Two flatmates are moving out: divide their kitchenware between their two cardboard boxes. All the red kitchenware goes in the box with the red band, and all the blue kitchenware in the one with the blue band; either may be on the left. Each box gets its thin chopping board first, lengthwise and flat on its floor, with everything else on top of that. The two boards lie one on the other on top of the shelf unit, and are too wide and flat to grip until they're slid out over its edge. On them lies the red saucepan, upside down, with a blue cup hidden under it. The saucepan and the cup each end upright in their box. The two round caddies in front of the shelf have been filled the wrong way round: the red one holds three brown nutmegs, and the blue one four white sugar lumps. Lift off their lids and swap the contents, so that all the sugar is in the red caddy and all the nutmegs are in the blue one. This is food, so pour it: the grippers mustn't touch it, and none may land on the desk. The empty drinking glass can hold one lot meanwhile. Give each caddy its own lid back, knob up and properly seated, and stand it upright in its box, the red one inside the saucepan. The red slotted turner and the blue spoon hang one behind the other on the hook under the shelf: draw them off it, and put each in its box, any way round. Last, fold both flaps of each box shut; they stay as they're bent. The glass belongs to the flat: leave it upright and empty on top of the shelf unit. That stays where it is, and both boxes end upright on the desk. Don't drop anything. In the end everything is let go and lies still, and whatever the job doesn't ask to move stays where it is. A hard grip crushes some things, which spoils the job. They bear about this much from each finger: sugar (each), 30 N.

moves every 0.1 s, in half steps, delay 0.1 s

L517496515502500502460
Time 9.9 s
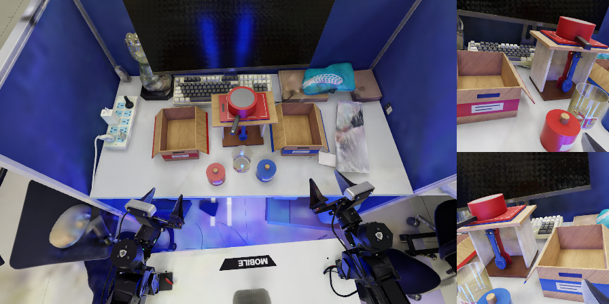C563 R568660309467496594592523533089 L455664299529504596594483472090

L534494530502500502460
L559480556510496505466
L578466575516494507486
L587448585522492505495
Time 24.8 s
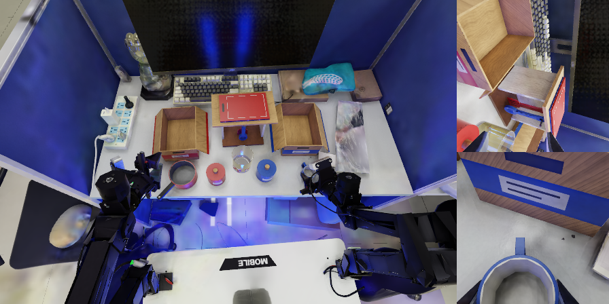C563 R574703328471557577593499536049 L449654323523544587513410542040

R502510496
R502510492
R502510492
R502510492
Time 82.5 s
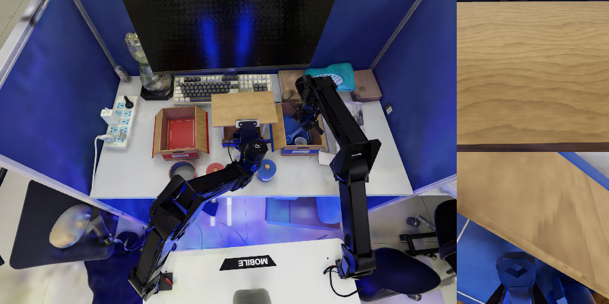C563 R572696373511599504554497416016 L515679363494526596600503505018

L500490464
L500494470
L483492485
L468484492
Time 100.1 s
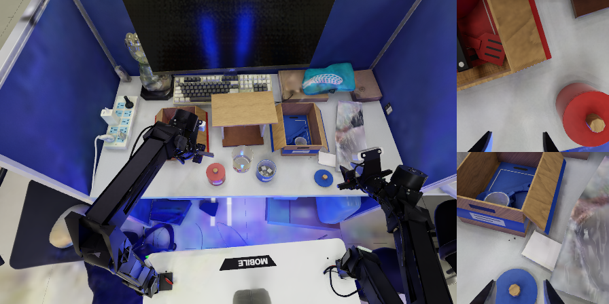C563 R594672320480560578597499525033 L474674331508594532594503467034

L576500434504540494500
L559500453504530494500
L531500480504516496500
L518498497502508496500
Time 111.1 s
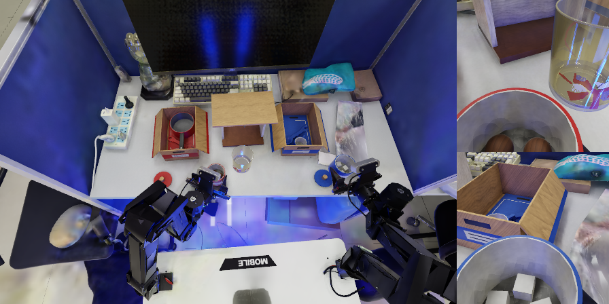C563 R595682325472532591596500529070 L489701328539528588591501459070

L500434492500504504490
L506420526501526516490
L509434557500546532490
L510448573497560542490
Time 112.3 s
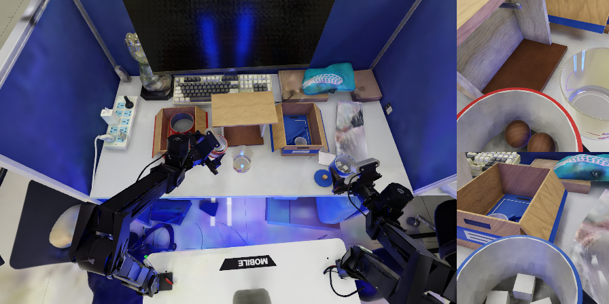C563 R595682325472532591596500529070 L491679346564547560556525421070

L504490502
L502492502
L502496500
hold
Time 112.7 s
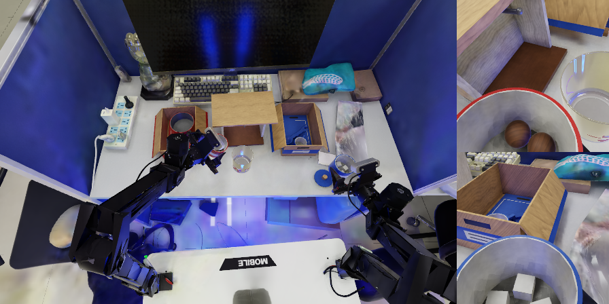C563 R595682325472532591596500529070 L491679346565546560555525420070

hold
L504498500505500510490
L506498500509500521490
L510498501513498543490
L514496501519498559490
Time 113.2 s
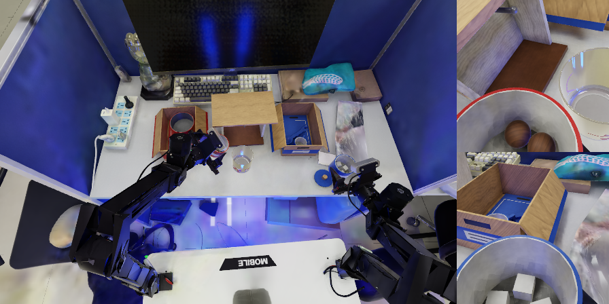C563 R595682325472532591596500529070 L492679346562550561552532421070

L514494499520498567490
L508494496520496571490
L504492496520494569490
L504492496520494569490
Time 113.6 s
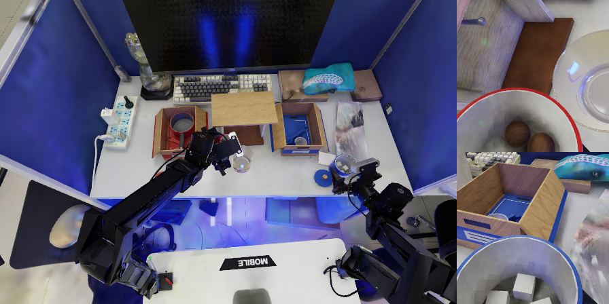C563 R595682325472532591596500529070 L497676345537562569530562428070

L502496498518494561490
L500500496515496557490
L500500498515494553490
L500498498515494551490
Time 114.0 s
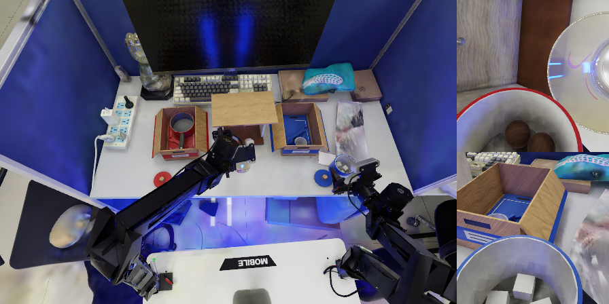C563 R595682325472532591596500529070 L500675345515564575505576435070

L498498498513494545490
L494496500510496537490
L494496500510494533490
L494496500510494531490
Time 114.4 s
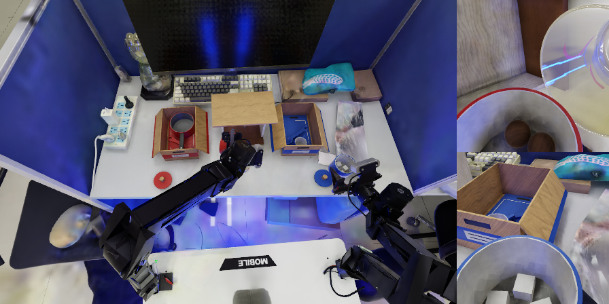C563 R595682325472532591596500529070 L502675344501561580488579440070

L496498498510496531490
L496496498510496531490
L498494500510494533490
L498494498510494533490
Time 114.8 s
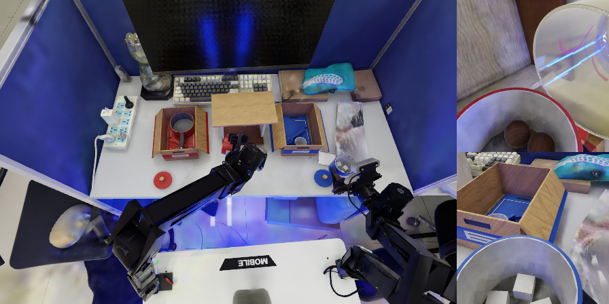C563 R595682325472532591596500529070 L504675344492556582475579444070

L496494498510494533490
L494492496510494533490
L496490496512494531490
L496490496512496531490
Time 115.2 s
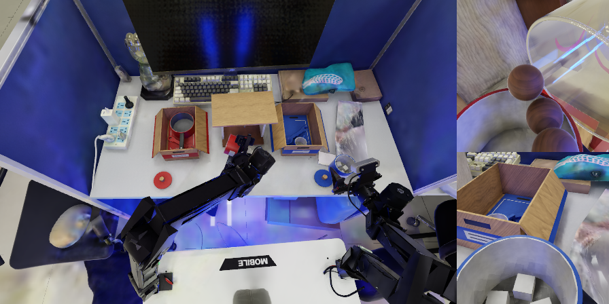C563 R595682325472532591596500529070 L505675343482550585461576448070

L498492498512496533490
L500490498512494533490
L500488496514494535490
L500488496514494535490
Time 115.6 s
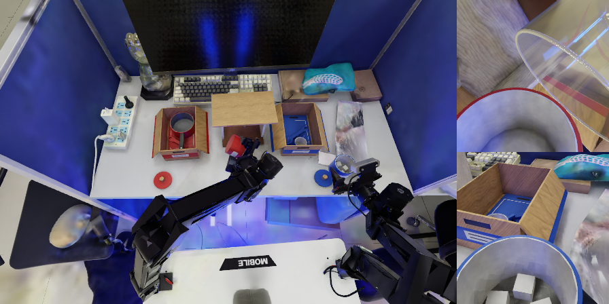C563 R595682325472532591596500529070 L507675343476543587449571451070

L498488498512494529490
L496488498511494521490
L494488498507494512490
L492490498506494508490
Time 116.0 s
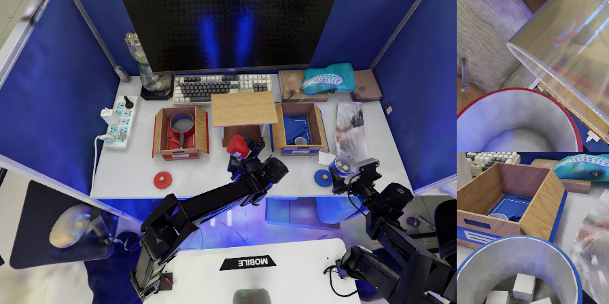C563 R595682325472532591596500529070 L508674343470534589440566455070

L490494497504494506490
L490494497504494506490
L490494497504494506490
L492496498504496504490
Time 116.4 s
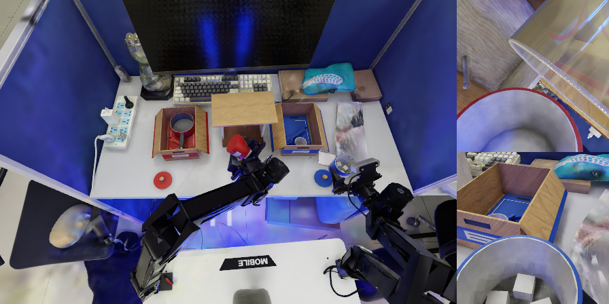C563 R595682325472532591596500529070 L508673342468533589439565455070

L496498498
hold
hold
hold
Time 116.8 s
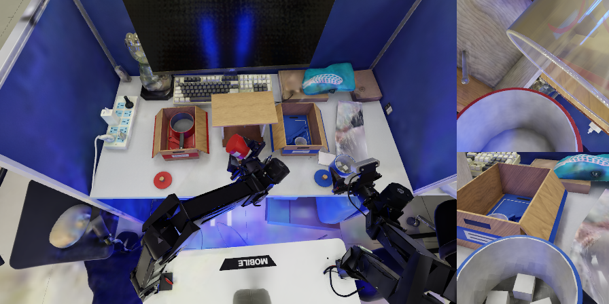C563 R595682325472532591596500529070 L508673342467532589439565455070

hold
L492500502495500486490
L486498503492500473490
L475494509485502449490
L467490512480502429490
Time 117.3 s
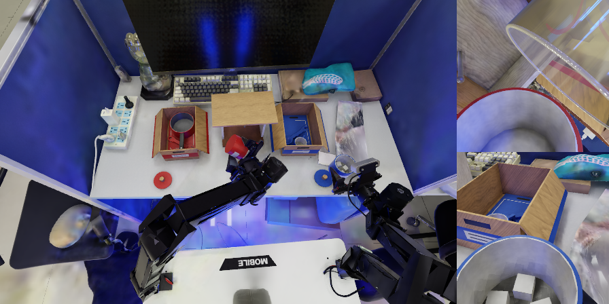C563 R595682325472532591596500529070 L506673342471537588446569452070

L465490512477502418490
L469492510475504416490
L472494506475504416490
L474494504477504416490
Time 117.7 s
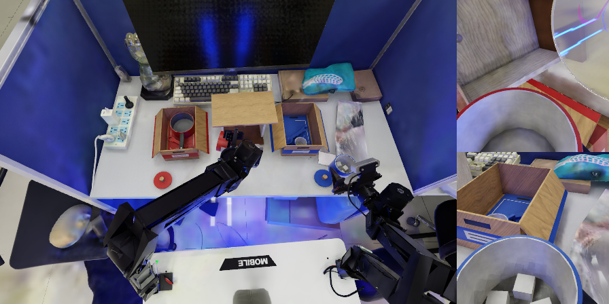C563 R595682325472532591596500529070 L497671345493558581482580442070

L474502492483498417490
L477508485489492417490
L477516475495486422490
L478516473499482422490
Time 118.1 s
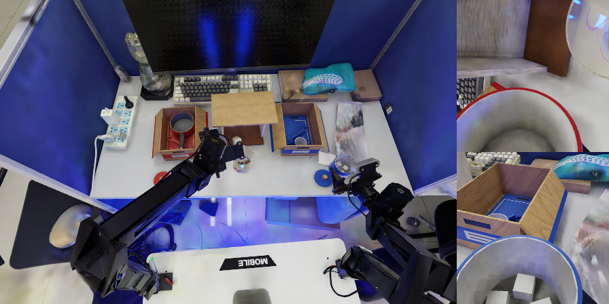C563 R595682325472532591596500529070 L489674343517563575522572434070

L476516472501480422490
L474514472503478422490
L474512472503478422490
L474510472503480422490
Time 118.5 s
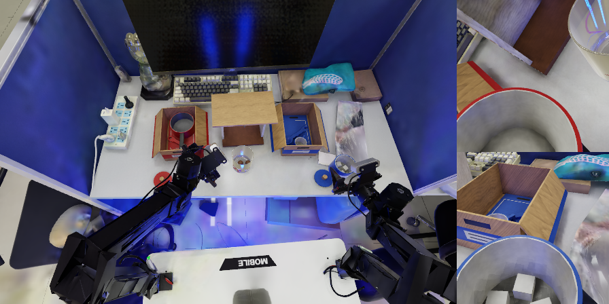C563 R595682325472532591596500529070 L480682335531552579564550442070

L471508474503480422490
L472506472505480422490
L477526477506482428490
L481548479506486436490
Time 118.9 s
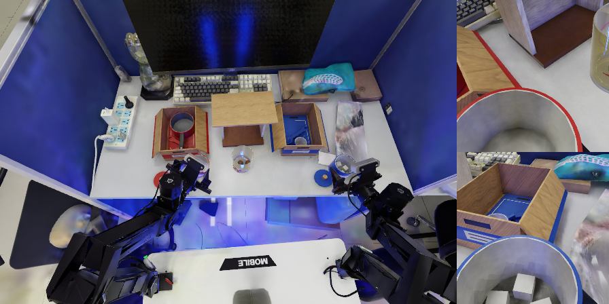C563 R595682325472532591596500529070 L474688330536540584586521453070

L493550490506494458490
L504534502509500479490
L512514507511504491490
L512506503508506494490
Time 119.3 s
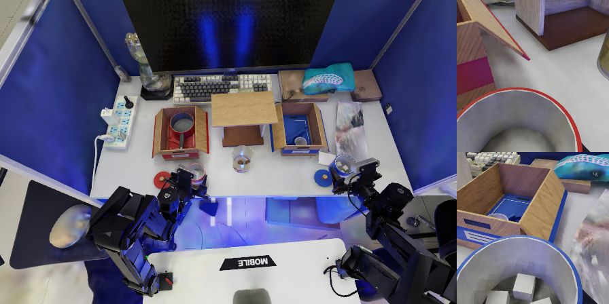C563 R595682325472532591596500529070 L471700328537532587592503460070

L510500501506506494490
L508502496502506496490
L508502496500506496490
L508502494500506498490
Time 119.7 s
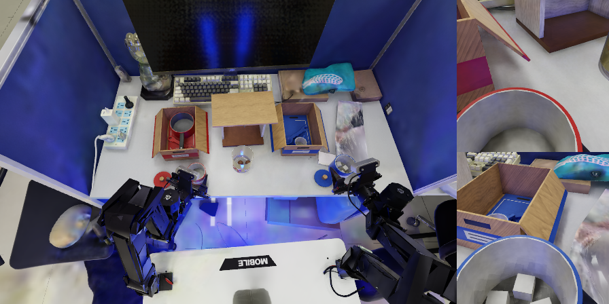C563 R595682325472532591596500529070 L471700329537528588592503460070

L508502494500506498490
L508500494498506498490
L506500494498506498490
L506502494498506498490
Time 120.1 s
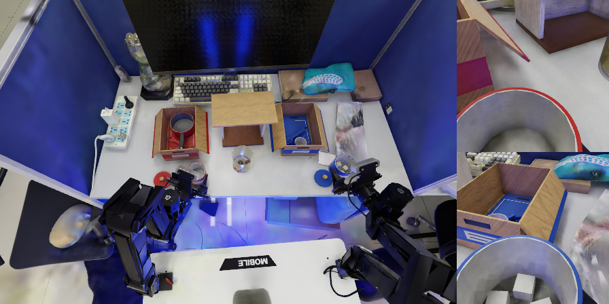C563 R595682325472532591596500529070 L471700329538528588592502460070

L506502496
L504500496
L504500498
hold
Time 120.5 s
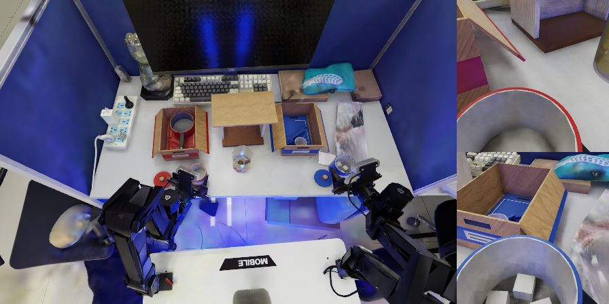C563 R595682325472532591596500529070 L472700328540528587591502458070

hold
hold
R478498503500498498490 L500502500500500500520
R458496505500494496490 L500500498500500500520
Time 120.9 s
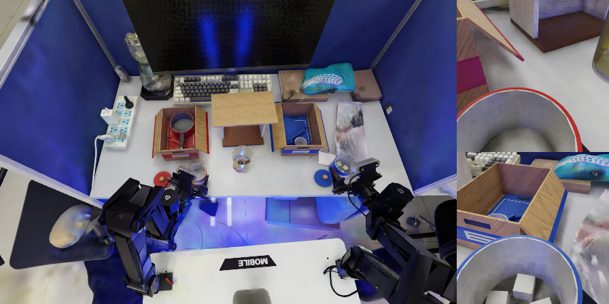C563 R594682325472532591596500530070 L472701328540528587591502458072

R421494509500486494490 L496486492500500500515
R397494512498482492490 L493472488
R383492515499480490490 L487444477
R385490517501480490490 L484428469
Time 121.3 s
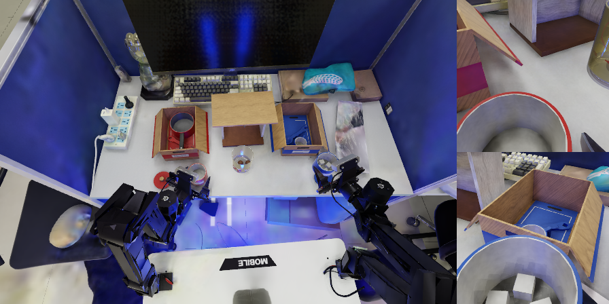C563 R574679328460532586590494544070 L471695326541528587591501458088

R385490519501480490490 L463416474492496504500
R383488519503480488490 L443420481484494507500
R383484521505482488490 L415440487475490511500
R383486519503482488490 L399460488469490512500
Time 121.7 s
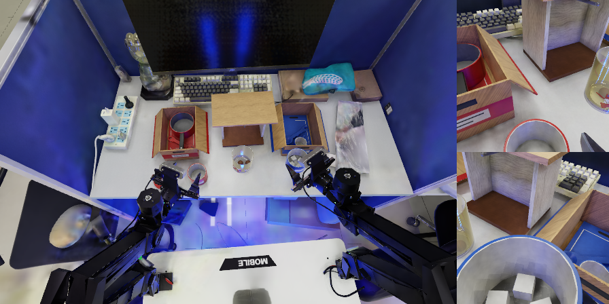C563 R553678330450535579582489557070 L463677323537528588592501461088

R385486521503480488490 L390464489467490512500
R383486519503478488490 L392456490469492512500
R383490517503478488490 L394450492471494510500
R381490517503478486490 L396448492471494510500
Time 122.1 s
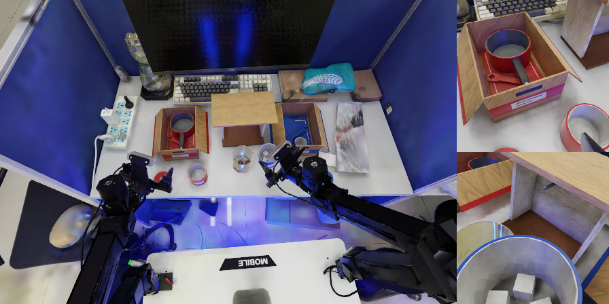C563 R527675334438537570569482570070 L439665323526547584595501470088

R381494517503478486490 L420462491477496509500
R381498517503478486490 L444474491484498505500
R383514515503478486490 L476490495490502501500
R385526515503478486490 L492494498
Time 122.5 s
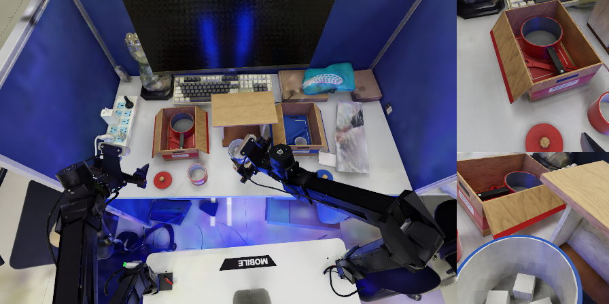C563 R503674338431541560555476580070 L427658322521557579596501474088

R413528511503482490490
R439522508502488492490
R472508504502494496490 L500496502
R490502501 L500496502
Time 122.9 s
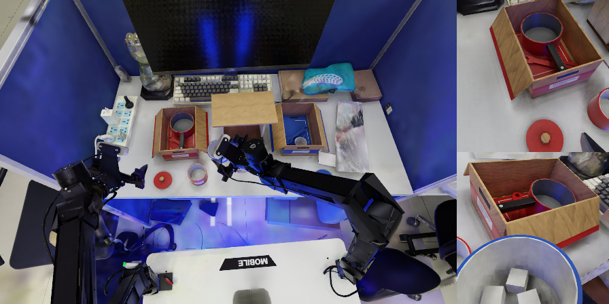C563 R490679340428544553546473585070 L427659322522558578596500473088

L500496502
hold
R500496500
R500496500
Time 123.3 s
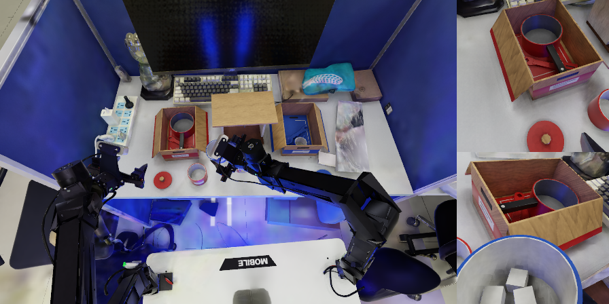C563 R490679340428544553546473585070 L427658322522558579596501472088

R500496500
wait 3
R498502500507500490490
R496506500513500481490
R492516498524502463490
R492524498533502450490
R490532493536502440490
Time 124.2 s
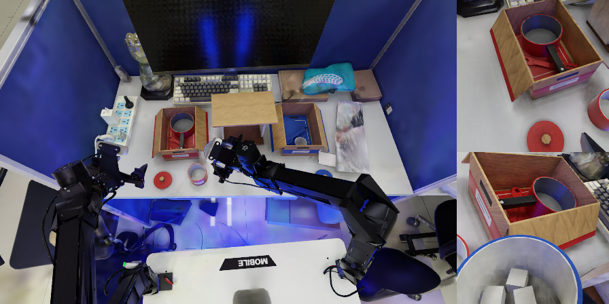C563 R488680339436549560539453579070 L427658322522558579596501472088

R492534494536502438490
R494528494536504438490
R494524496536504440490
R496514496531504444490
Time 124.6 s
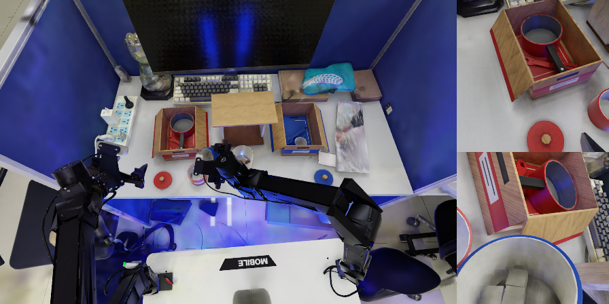C563 R485683337455554572516426565070 L427658322522558579596501472088

R498508496527504450490
R498504498527504454490
R498504496527504454490
R500506496522504459490
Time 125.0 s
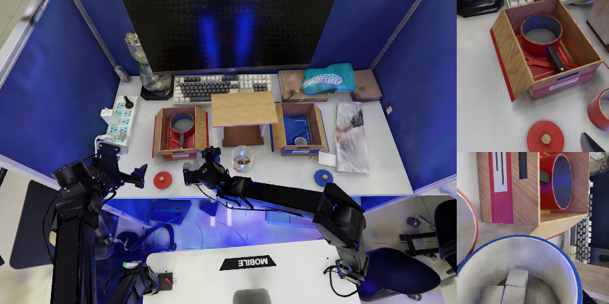C563 R483683336468551580496415553070 L427658322522558579596501472088

R502504498518504467490
R504502500516504473490
R504500500516504473490
R502500498516504473490
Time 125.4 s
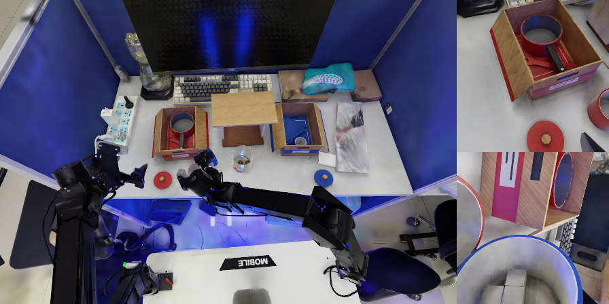C563 R481682335478546586478412542070 L427658322522558579596501472088

R502502498516504471490
R504502498516504471490
R502500498516504471490
R502500496516504473490
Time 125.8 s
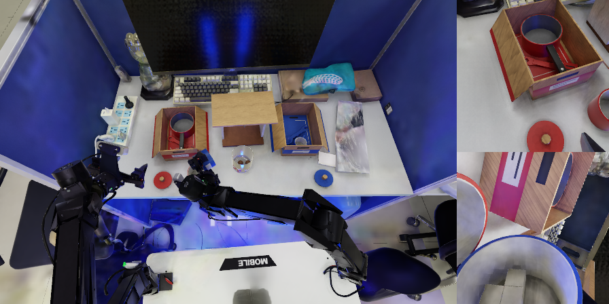C563 R479681334485541590465413534070 L427658322522558579596501472088

R502500496516504473490
R502500498516504473490
R500496498518504473490
R498496498518504471490
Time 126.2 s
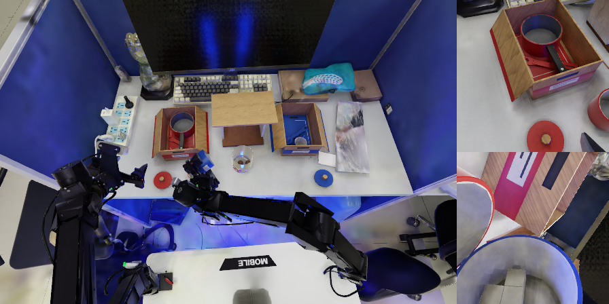C563 R478681333490536593453416527070 L427658322522558579596501472088

R498498496520506471490
R498498496520506471490
R500498494518504471490
R500496496515504477490
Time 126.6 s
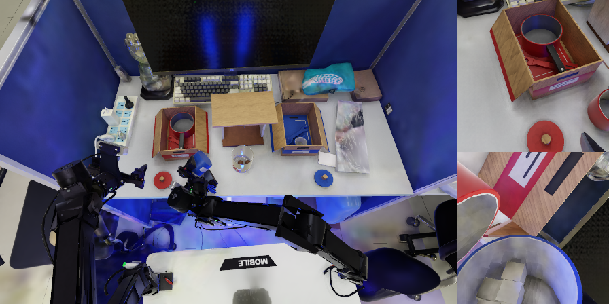C563 R476680332496526596438423518070 L427658322522558579596501472088

R502496498513504483490
R504498500507504488490
R508500500504504494490
R508502500502504496490
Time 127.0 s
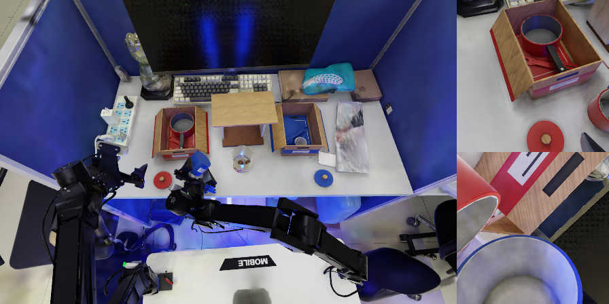C563 R475679331497522598434426514070 L427658322522558579596501472088

R508504500502504496490
R508506500502504496490
R506504500
R504502500
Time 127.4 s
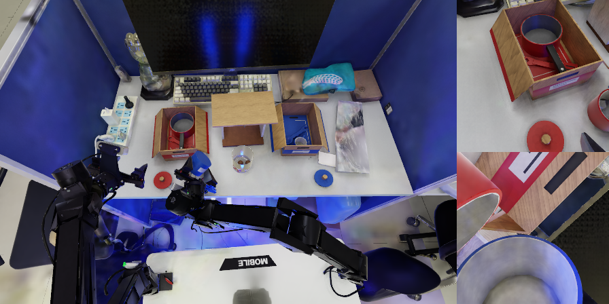C563 R476679332498521598433427514070 L427658322522558579596501472088

hold
hold
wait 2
R506500504493500512490
R512498507485500523490
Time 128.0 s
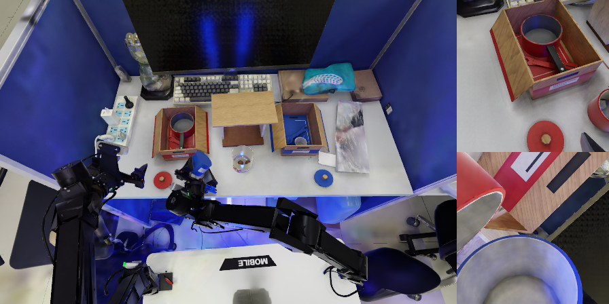C563 R476680331499521598434426515070 L427658322522558579596501472088

R523494515471498544490
R529486520462498562490
R533488522458498572490
R531492520456498573490
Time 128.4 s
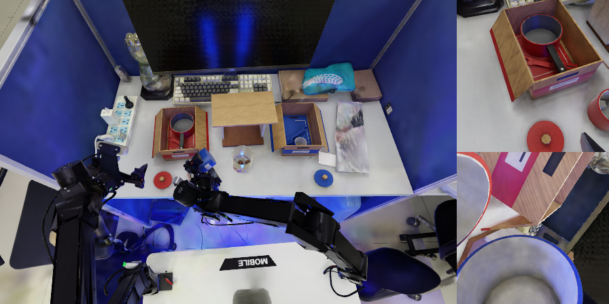C563 R481679335491536593455416528070 L427658322522558579596501472088

R527492516456498573490
R527488516457498576490
R544474505466506574490
R556460495474514575490
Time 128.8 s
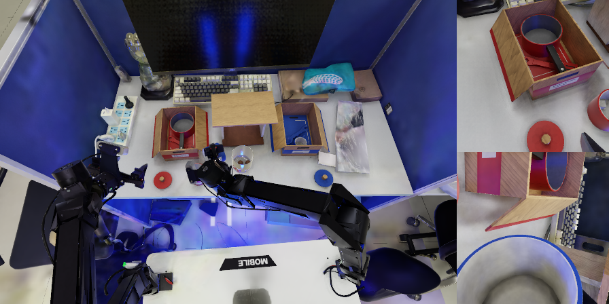C563 R492679339472552581498416554070 L427658322522558579596501472088

R571444486484524573490 L520506501
R581438483490530572490 L542512503
R587444483492534570490 L578526503502496500500
R589454483494534570490 L602534504502494500500
